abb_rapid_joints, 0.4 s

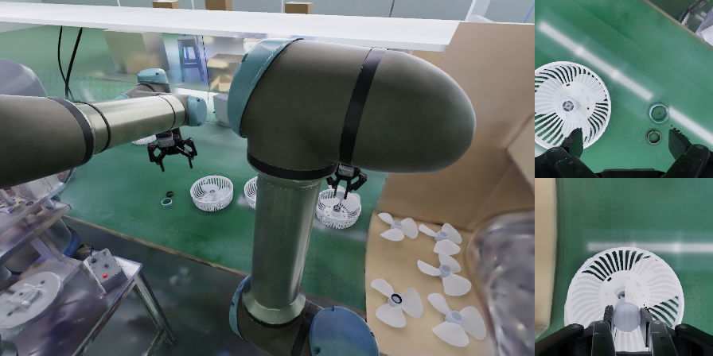R joints 48 -82 114 -123 -91 -9, 456 -459 112, 0 0 -100, 53 85 0, 30. L joints 65 -65 83 -108 -91 -27, 645 72 168, 0 -1 -100, -4 100 -1, 87. Camera -135 -69 700, 77 -17 -62, -22 -97 0
T_ROB_R: MoveAbsJ [48.1,-81.7,113.8,-122.7,-90.6,-9.1], vmax, fine, tool0;
T_ROB_R: g_MoveTo 30.0;
T_ROB_L: MoveAbsJ [64.6,-65.3,82.6,-107.9,-90.8,-26.9], vmax, fine, tool0;
T_ROB_L: g_MoveTo 87.4;

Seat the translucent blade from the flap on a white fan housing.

T_ROB_R: MoveAbsJ [48.1,-78.5,116.1,-128.2,-90.6,-9.1], vmax, fine, tool0;
T_ROB_R: g_MoveTo 0.3;
T_ROB_L: g_MoveTo 87.5;
